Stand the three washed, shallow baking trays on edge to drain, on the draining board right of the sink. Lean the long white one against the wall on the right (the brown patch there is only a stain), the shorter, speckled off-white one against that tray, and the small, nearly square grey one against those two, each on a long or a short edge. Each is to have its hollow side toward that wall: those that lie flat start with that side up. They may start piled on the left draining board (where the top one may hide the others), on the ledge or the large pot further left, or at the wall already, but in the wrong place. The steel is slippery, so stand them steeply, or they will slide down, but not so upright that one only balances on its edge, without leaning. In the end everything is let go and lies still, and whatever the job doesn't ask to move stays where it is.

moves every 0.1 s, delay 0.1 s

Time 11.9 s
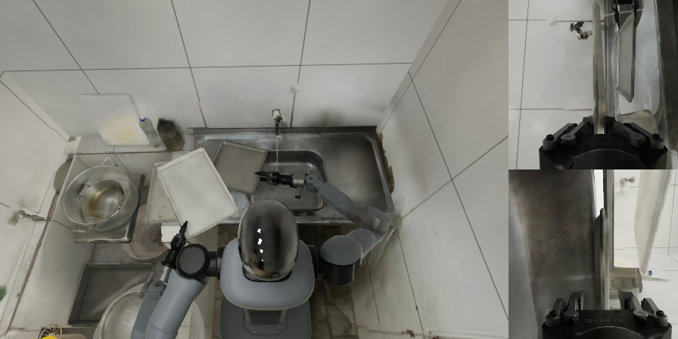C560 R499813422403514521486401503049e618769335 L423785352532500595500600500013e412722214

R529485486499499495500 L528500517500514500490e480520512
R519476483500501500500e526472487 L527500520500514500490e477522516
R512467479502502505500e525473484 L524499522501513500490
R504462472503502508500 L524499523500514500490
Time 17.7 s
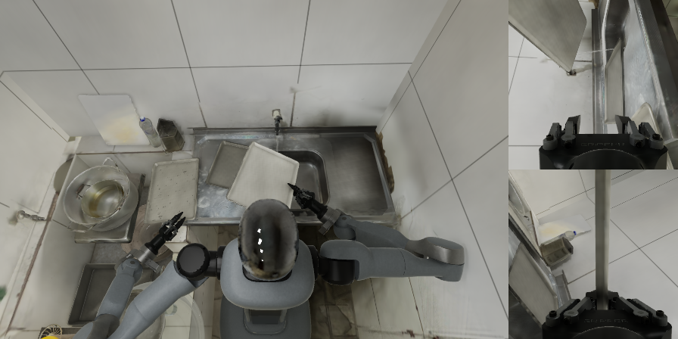C560 R532769385424486564538411526013e646726293 L413787359557510582499599489049e387717232

R535490481488509512490 L458505496494491502505
R536491485488509511490 L458505496494491502505e510497490
R538492491488510511490 L459506497494491501500e510501490
R539492494488510512490 L461506498495491501500
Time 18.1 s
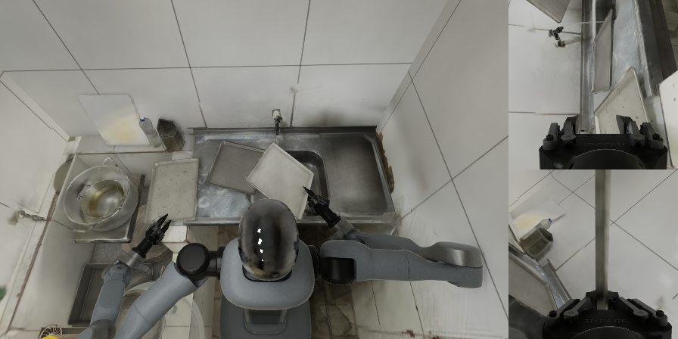C560 R550764380439486578560427534013e645707285 L394791357544519588500598478053e390714229

R541493499488510511490 L464508498496492502500
R543495504488510511490 L466511497496493502500
R544496509489509511490e490466499 L470514497496493501500e502509498
R544497513489509511490e489468501 L473517498497495501500e501513498
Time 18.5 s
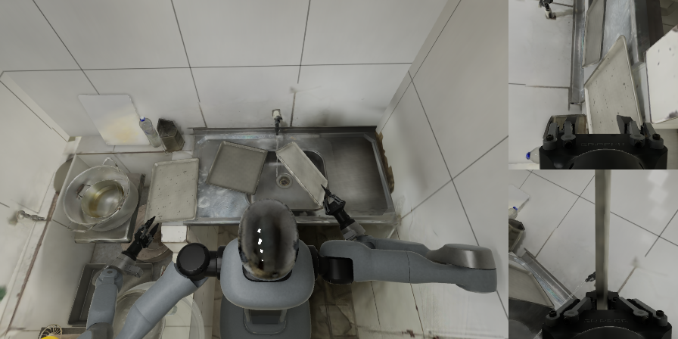C560 R566762382453491588575443534013e642694281 L382794355535525590500596473053e391714229

R546497518489509510490 L478519499498496500500
R548497521490509510490 L480523499498497500500
R548496523490509510490 L484524500499497500500
R549493524491510510490 L484526500
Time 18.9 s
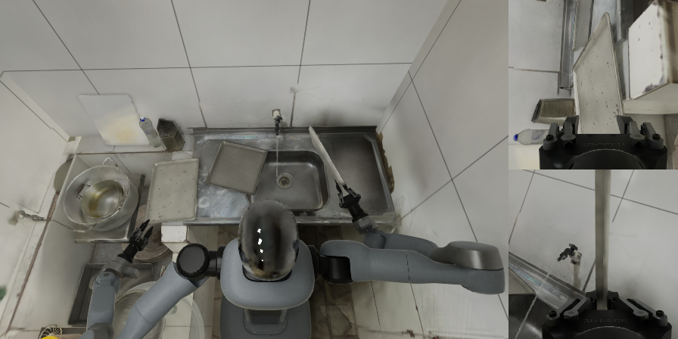C560 R588762391469503595589467530013e637683279 L372804354529528592502595470053e389720230

R550491524491510510490 L486526500499498500500
R548493523491509510490 L484526500498498501500e487507515
R549494523491509509490e494498484 L491516500e488498513
R550495524490509509490e497507478 L497505500
